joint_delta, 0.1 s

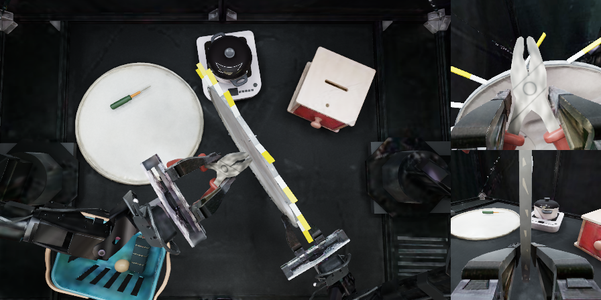R joints 51 20 32 111 -95 -35, -84 -140 149, 84 52 -16, 53 -85 2, 10. L joints -19 -7 29 -72 -54 74, 10 8 349, 51 -86 0, -84 -50 -18, 34. Camera -2 8 857, 9 -2 -100, -1 -100 1

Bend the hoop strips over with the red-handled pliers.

R500500500500500500490 L502490513502508235466
